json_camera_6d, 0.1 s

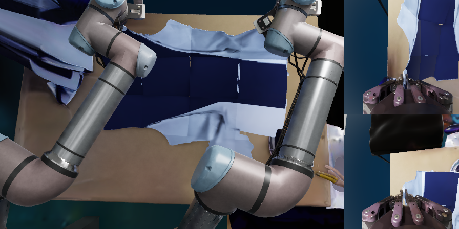R 347 -305 1072, 9 -1 100, -1 100 1, 9. L -180 -302 1086, -9 -1 100, -1 100 1, 9. Camera 1250, 2 -17 -99
{"right": {"position": [0.347, -0.305, 1.072], "rotation": [0.996, 0.014, -0.090, -0.013, 1.000, 0.010], "gripper": 0.009}, "left": {"position": [-0.180, -0.302, 1.086], "rotation": [0.996, 0.010, 0.089, -0.011, 1.000, 0.009], "gripper": 0.009}}

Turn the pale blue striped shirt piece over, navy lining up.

{"right": {"position": [0.350, -0.365, 1.142], "rotation": [0.996, 0.011, -0.086, 0.002, 0.988, 0.155], "gripper": 0.000}, "left": {"position": [-0.177, -0.353, 1.154], "rotation": [0.996, -0.018, 0.093, 0.004, 0.988, 0.152], "gripper": 0.000}}
